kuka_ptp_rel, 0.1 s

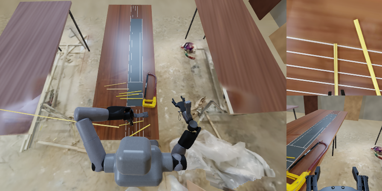R joints -3 9 35 -125 -1 45 51, 470 -321 218, 94 27 -23, 27 -96 -1, 70. L joints -110 25 129 -114 -99 55 1, 313 77 33, 0 0 -100, -98 -20 0, 20. Camera 44 -15 1226, 41 -1 -91, -1 -100 1

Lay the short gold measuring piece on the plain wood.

L: PTP_REL {A1 0.40, A2 -0.16, A3 0.29, A4 0.02, A5 -0.03, A6 -0.44, A7 0.50}
L: GRIP(19.3)
